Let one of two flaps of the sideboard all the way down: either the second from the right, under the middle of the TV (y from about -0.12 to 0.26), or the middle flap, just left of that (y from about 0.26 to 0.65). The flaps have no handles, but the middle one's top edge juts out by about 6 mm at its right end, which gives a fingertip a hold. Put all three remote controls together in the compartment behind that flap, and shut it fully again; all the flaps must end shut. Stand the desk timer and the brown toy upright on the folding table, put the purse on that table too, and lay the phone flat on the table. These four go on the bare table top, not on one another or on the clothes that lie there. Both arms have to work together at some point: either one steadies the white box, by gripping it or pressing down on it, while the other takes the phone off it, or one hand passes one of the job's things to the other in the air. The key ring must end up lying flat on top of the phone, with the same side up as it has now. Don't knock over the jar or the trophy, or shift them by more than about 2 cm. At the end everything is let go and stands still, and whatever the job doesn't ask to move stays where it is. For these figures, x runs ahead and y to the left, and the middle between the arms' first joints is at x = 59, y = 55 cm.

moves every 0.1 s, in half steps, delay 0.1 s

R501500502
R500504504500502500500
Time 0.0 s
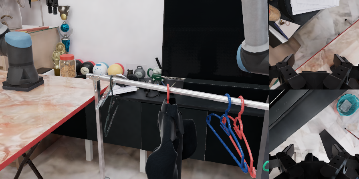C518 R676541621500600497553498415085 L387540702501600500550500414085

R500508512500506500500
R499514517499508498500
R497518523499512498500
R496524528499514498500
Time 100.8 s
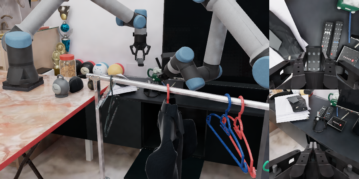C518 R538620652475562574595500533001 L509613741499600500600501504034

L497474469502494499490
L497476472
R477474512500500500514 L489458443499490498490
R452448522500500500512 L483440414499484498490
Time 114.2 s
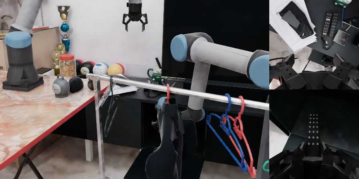C518 R550712677508577563599498490034 L501567722500600500600500507085

R678630551533538496490
R662608523527532498490
R630580505522526498490
R584548500515516498490
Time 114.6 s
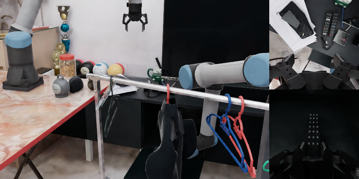C518 R579733683524564573595499469034 L501567722500600500600500507085

R539520499506508499490
R511502503
R502498503
R503496505
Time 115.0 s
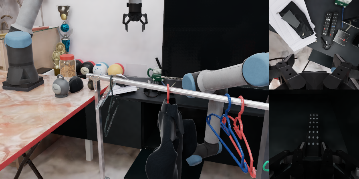C518 R584736683527562574594499466034 L501567722500600500600500507085

R501496506
R501496506
R500496504
R502498503
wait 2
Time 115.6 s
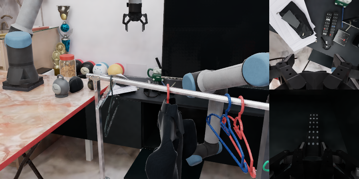C518 R584736683527562574594500466034 L501567722500600500600500507085

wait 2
R501510506
R503520512
R503522510
R503518505
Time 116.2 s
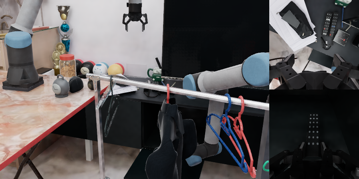C518 R584738685527562574594500466034 L501567722500600500600500507085

R502512499
R502510499
R502508496500500500523
R502508496500500500523
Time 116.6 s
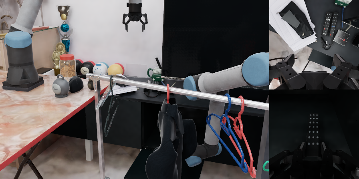C518 R584738686527561574594500466034 L501567722500600500600500507085

R503508493500500500523
R503506493497500499516
R502504496
hold
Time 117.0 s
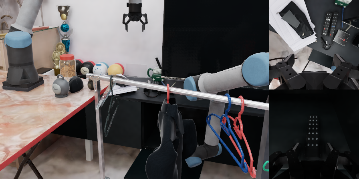C518 R585739685527562574594500466057 L501567722500600500600500507085

hold
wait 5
R490478471
R479454443
R459426424500496500500
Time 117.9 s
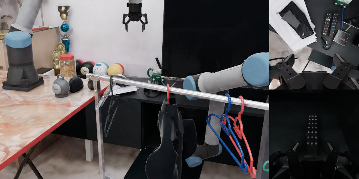C518 R584736680527562573594499466057 L501567722500600500600500507085

R447414429500492500500
R431406441498486501500
R423404454497482502500
R416404462497478502500
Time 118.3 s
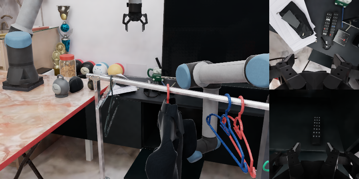C518 R573721669522563574596499472057 L501567722500600500600500507085

R415404460497478502500
R415402460496478500500
R416402462494478501500
R419398467496478500500
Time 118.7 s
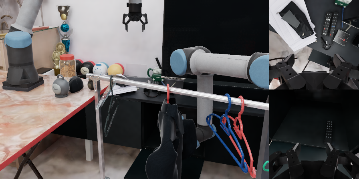C518 R559703662511566574599499486057 L501567722500600500600500507085

R420396469497478502500
R424392476498480501500
R429390480498480501500
R435384490501482502500
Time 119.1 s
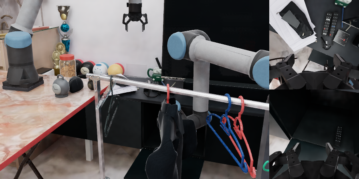C518 R545685657501567574600500498057 L501567722500600500600500507085

R440382494503482501500
R444380501503484501500
R448378503504484500500
R448376506503484501500
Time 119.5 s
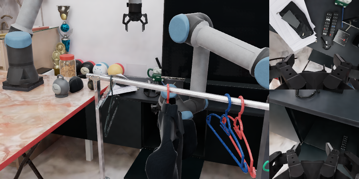C518 R536663658494566574600500508057 L501567722500600500600500507085

R449378505504484500500
R449378505503484501500
R449378505505486501500
R449378505503486501500
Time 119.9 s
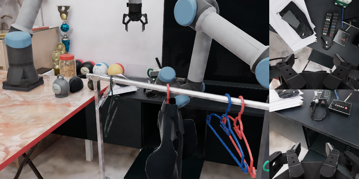C518 R527641659486565575598500518057 L501567722500600500600500507085

R449378505504484500500
R449378505503484501500
R449378505505484501500
R451382504503486501500
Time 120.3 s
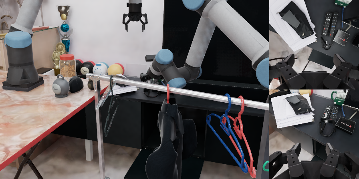C518 R519620661479563575596500526057 L501567722500600500600500507085

R454386505504486500500
R469428503503490501500
R483466499
R493494497
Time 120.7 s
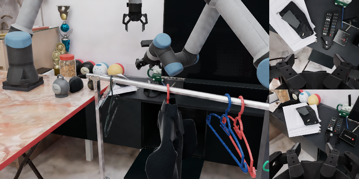C518 R513606662475562575595500533057 L501567722500600500600500507085

R496496498
R496496498
R496496498
R497496499
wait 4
L505508504500502500500
L516534518500510500500
L533572539500522500500
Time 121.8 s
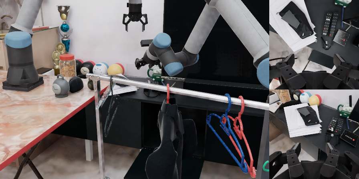C518 R513605662474562575594500533057 L502569723500600500600500505085

L544612557500534500500
L552644569500540500500
L550670578500546500500
L542688580500550500500
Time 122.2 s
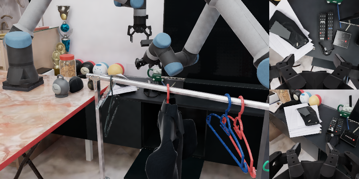C518 R513605662474561575594500533057 L510593734500600500598500481085

L531698577500552500500
L519698570500548500500
L508688563500544500500
L498664550502538499500
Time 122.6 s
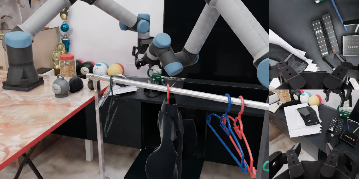C518 R513605662474561575594500533057 L514629747499600500588500452085

L494628536502530499500
L495580522500520500500
L499534510500508500500
L500508504
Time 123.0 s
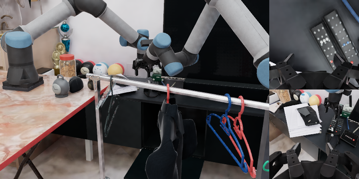C518 R513605662474561575594500533057 L513646752500600500580500440085

hold
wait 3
L502510499
L502522499
L502532499
